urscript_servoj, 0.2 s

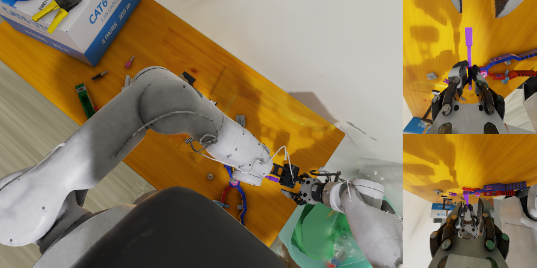R joints 12 -53 -47 -74 120 46 26, 406 -164 112, -18 55 -81, -93 -36 -4, 34. L joints -17 -98 46 -83 -22 9 -29, 380 -64 103, 16 -20 -97, -94 -34 -8, 7. Camera 182 20 1039, 19 16 -97, 63 -78 0
servoj([0.2048, -0.9194, -0.8192, -1.2885, 2.0985, 0.8028, 0.4472]) # right
rq_move(183) # right
servoj([-0.3029, -1.7028, 0.8111, -1.4484, -0.3870, 0.1517, -0.5091]) # left
rq_move(239) # left

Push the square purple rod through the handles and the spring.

servoj([0.2255, -0.9361, -0.8565, -1.2876, 2.1100, 0.7923, 0.4587]) # right
rq_move(184) # right
servoj([-0.3071, -1.7122, 0.7874, -1.4312, -0.4096, 0.1411, -0.5363]) # left
rq_move(255) # left
